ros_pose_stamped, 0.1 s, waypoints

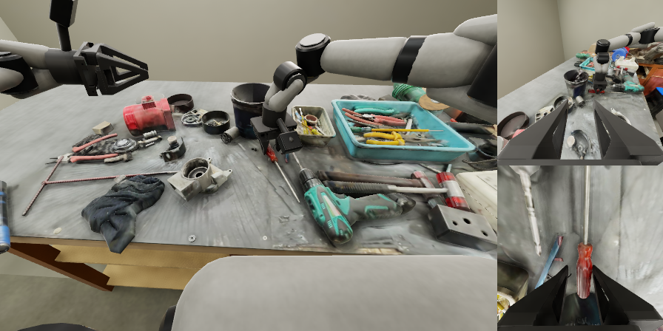R 468 -3 17, 1 -1 -100, -31 95 -1, 39. L 469 276 225, 37 -91 -17, -93 -37 0, 40. Base. Camera 62 61 365, 70 0 -71, 0 -100 0
right_pose: {position: {x: 0.4681, y: -0.0026, z: 0.0168}, orientation: {x: -0.158, y: 0.987, z: -0.006, w: 0.003}}
right_gripper: {position: 0.0391}
left_pose: {position: {x: 0.4689, y: 0.2764, z: 0.2250}, orientation: {x: 0.634, y: -0.430, z: 0.534, w: 0.359}}
left_gripper: {position: 0.0395}
base: {forward: 0.0000, left: 0.0000, turn_left: 0.000}

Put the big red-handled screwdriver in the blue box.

right_pose: {position: {x: 0.4681, y: -0.0006, z: 0.0148}, orientation: {x: -0.161, y: 0.987, z: -0.008, w: 0.003}}
right_gripper: {position: 0.0000}
left_pose: {position: {x: 0.4689, y: 0.2764, z: 0.2250}, orientation: {x: 0.630, y: -0.433, z: 0.532, w: 0.364}}
left_gripper: {position: 0.0397}
